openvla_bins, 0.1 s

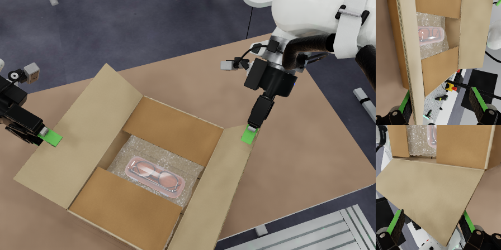R 136 28 650, -35 89 29, 33 -18 93, 84. L -280 44 617, 75 57 33, 51 -20 -83, 85. Camera 763, 0 -49 -87

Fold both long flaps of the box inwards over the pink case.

114 119 123 129 128 128 255 143 132 120 132 123 131 255
